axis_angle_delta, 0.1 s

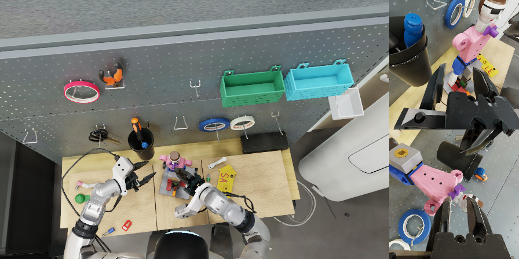R 285 49 336, 58 70 -41, 4 48 88, 21. L 295 148 296, 60 -68 -42, -75 -66 0, 40. Camera 75 -10 1257, 36 2 -93, 8 -100 1

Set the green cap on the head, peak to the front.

right position: -0.6 -0.7 0.2; rotation: -0.26 0.90 -0.35 0.5; gripper: 2.2
left position: 0.0 0.0 0.0; rotation: 0.20 -0.76 0.61 0.1; gripper: 4.1
